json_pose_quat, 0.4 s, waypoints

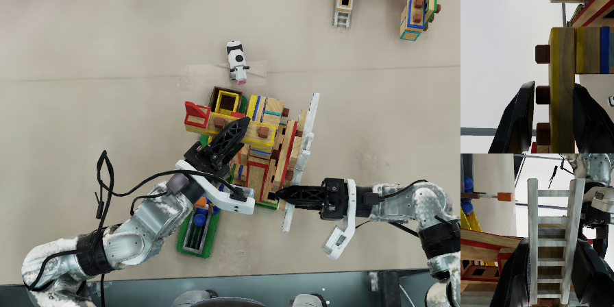R 252 -78 169, 10 99 -4, -7 5 100, 31. L 330 -21 252, 72 -69 -2, -3 0 -100, 27. Camera 78 5 928, 31 -1 -95, -2 -100 0
{"right": {"position": [0.252, -0.078, 0.169], "rotation": [0.061, 0.008, 0.721, 0.690], "gripper": 0.031}, "left": {"position": [0.330, -0.021, 0.252], "rotation": [0.267, -0.285, 0.653, -0.649], "gripper": 0.027}}

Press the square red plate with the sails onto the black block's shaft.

{"right": {"position": [0.255, -0.075, 0.170], "rotation": [0.060, 0.006, 0.717, 0.694], "gripper": 0.000}, "left": {"position": [0.329, -0.022, 0.247], "rotation": [0.264, -0.289, 0.661, -0.640], "gripper": 0.000}}
